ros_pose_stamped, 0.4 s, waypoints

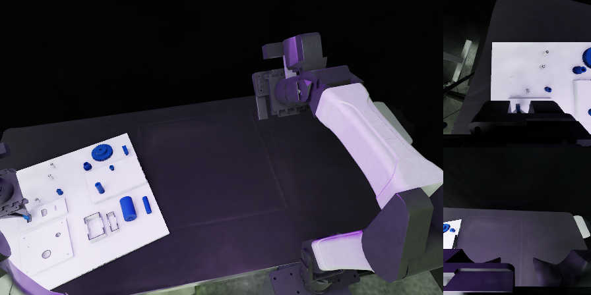R 336 -249 222, 74 1 -67, 0 -100 -1, 73. L 316 403 46, 39 9 -92, 22 -98 0, 6. Camera -131 8 719, 61 -16 -78, -25 -97 0
right_pose: {position: {x: 0.3359, y: -0.2485, z: 0.2222}, orientation: {x: -0.915, y: 0.001, z: -0.404, w: 0.005}}
right_gripper: {position: 0.0732}
left_pose: {position: {x: 0.3159, y: 0.4029, z: 0.0455}, orientation: {x: -0.973, y: -0.109, z: -0.202, w: 0.023}}
left_gripper: {position: 0.0061}

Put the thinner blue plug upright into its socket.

right_pose: {position: {x: 0.3358, y: -0.2485, z: 0.2221}, orientation: {x: -0.915, y: 0.001, z: -0.404, w: 0.005}}
left_pose: {position: {x: 0.3120, y: 0.4028, z: 0.0454}, orientation: {x: -0.973, y: -0.109, z: -0.201, w: 0.022}}
left_gripper: {position: 0.0000}
